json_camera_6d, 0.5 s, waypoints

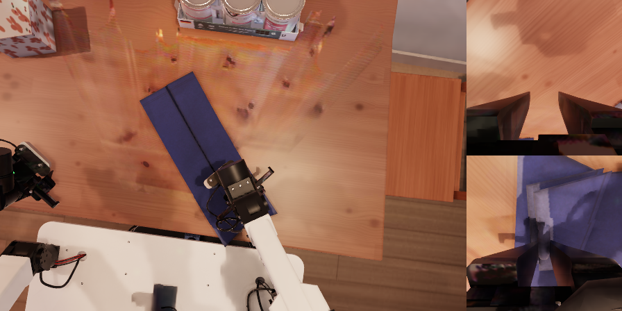R 27 87 935, -1 -7 100, -75 66 4, 12. L -439 30 869, 3 -27 96, -68 -71 -18, 33. Camera 976, 1 -6 -100
{"right": {"position": [0.027, 0.087, 0.935], "rotation": [0.665, 0.745, 0.057, -0.747, 0.663, 0.040], "gripper": 0.012}, "left": {"position": [-0.439, 0.030, 0.869], "rotation": [-0.729, 0.652, 0.209, -0.684, -0.708, -0.175], "gripper": 0.033}}

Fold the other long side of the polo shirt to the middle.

{"right": {"position": [0.025, 0.086, 0.936], "rotation": [0.674, 0.733, 0.089, -0.738, 0.674, 0.033], "gripper": 0.000}, "left": {"position": [-0.439, 0.030, 0.869], "rotation": [-0.730, 0.651, 0.210, -0.683, -0.709, -0.176], "gripper": 0.033}}
